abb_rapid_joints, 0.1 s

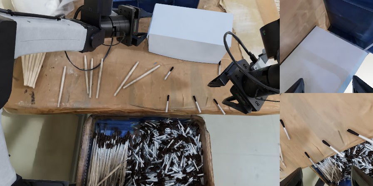R joints 15 81 51 -41 -21 58, 267 -176 88, 19 42 -89, -60 -67 -44, 59. L joints -22 125 77 16 29 -98, 494 18 75, 50 -73 -47, 59 -11 80, 58. Camera 59 10 553, 39 4 -92, 4 -100 -2
T_ROB_R: MoveAbsJ [14.9,81.5,50.7,-41.2,-20.7,58.4], vmax, fine, tool0;
T_ROB_R: g_MoveTo 58.6;
T_ROB_L: MoveAbsJ [-22.5,125.4,77.2,16.0,28.7,-97.8], vmax, fine, tool0;
T_ROB_L: g_MoveTo 57.6;

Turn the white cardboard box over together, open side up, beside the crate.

T_ROB_R: MoveAbsJ [7.3,86.2,55.8,-44.4,-27.5,59.0], vmax, fine, tool0;
T_ROB_R: g_MoveTo 59.4;
T_ROB_L: MoveAbsJ [-22.8,128.2,78.6,16.0,27.3,-98.2], vmax, fine, tool0;
T_ROB_L: g_MoveTo 58.7;
